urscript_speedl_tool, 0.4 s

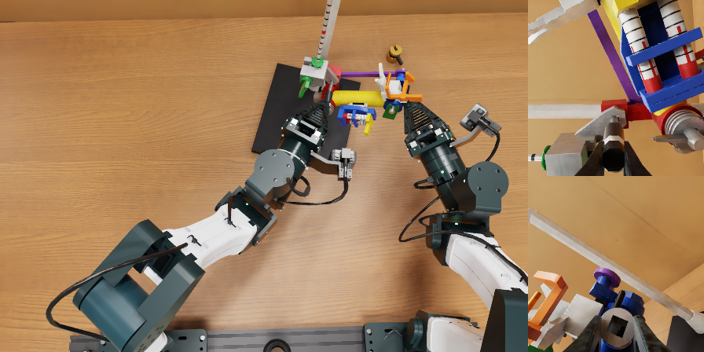R 252 678 357, -37 -7 92, 49 83 26, 22. L 102 691 359, 50 -1 87, -2 100 2, 12. Camera 928, 0 95 32, 100 0 0

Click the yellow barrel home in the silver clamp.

speedl(in_tool([-0.001, 0.002, -0.001, -0.01, 0.00, 0.00]), a=5) # right
rq_move(255) # right
speedl(in_tool([-0.008, 0.000, 0.019, 0.01, 0.00, 0.00]), a=5) # left
rq_move(255) # left
